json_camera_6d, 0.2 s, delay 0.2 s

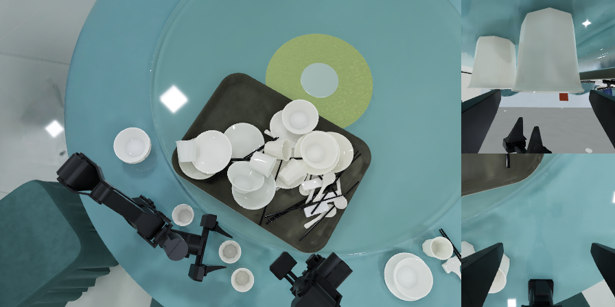R 184 342 953, 6 19 98, 70 69 -18, 82. L -15 289 1063, 89 29 34, 22 -95 24, 82. Camera 1147, -1 -24 -97
{"right": {"position": [0.184, 0.342, 0.953], "rotation": [0.707, -0.701, 0.094, 0.705, 0.687, -0.176], "gripper": 0.082}, "left": {"position": [-0.015, 0.289, 1.063], "rotation": [-0.393, 0.144, 0.908, 0.216, -0.945, 0.244], "gripper": 0.082}}

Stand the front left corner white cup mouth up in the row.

{"right": {"position": [0.183, 0.342, 0.953], "rotation": [0.707, -0.701, 0.094, 0.705, 0.688, -0.174], "gripper": 0.082}, "left": {"position": [-0.036, 0.269, 1.042], "rotation": [-0.445, 0.242, 0.862, 0.154, -0.928, 0.339], "gripper": 0.082}}
